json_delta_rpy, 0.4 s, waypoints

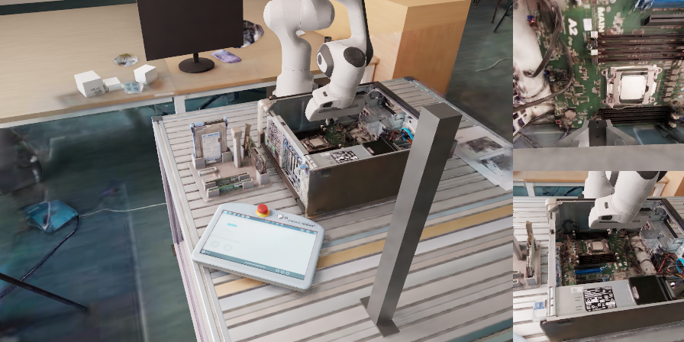R 240 201 90, -25 -20 -95, 62 -78 1, 0. Camera 1487 402 812, -74 -28 -60, -36 93 0

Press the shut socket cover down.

{"arm": {"position": {"x": 15.3, "y": 38.1, "z": 37.8}, "rotation": {"roll": -0.9, "pitch": 2.3, "yaw": 0.9}}}
